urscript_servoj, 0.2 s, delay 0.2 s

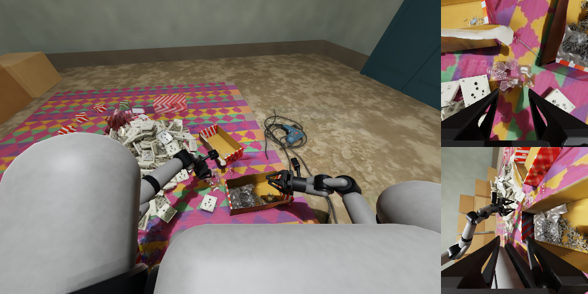R joints 22 32 14 -114 73 70 -25, 418 -144 202, 39 86 -34, 7 -39 -92, 47. L joints -16 29 -34 -83 -8 34 -44, 531 132 98, 21 -39 -90, -89 -46 0, 54. Torso joints 36. Base. Camera 65 59 765, 70 1 -72, 0 -100 -1
servoj([0.3766, 0.5597, 0.2525, -1.9821, 1.2727, 1.2136, -0.4306]) # right
rq_move(121) # right
servoj([-0.2872, 0.5141, -0.5980, -1.4522, -0.1400, 0.5875, -0.7631]) # left
rq_move(101) # left
set_torso([0.036])
set_base([0.000, 0.000, 0.0000])

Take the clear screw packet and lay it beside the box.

servoj([0.3766, 0.5905, 0.2337, -1.9783, 1.3061, 1.1898, -0.4170]) # right
rq_move(118) # right
servoj([-0.2942, 0.5549, -0.6066, -1.5187, -0.1111, 0.6272, -0.7657]) # left
rq_move(100) # left
set_base([0.000, 0.000, -0.0006])
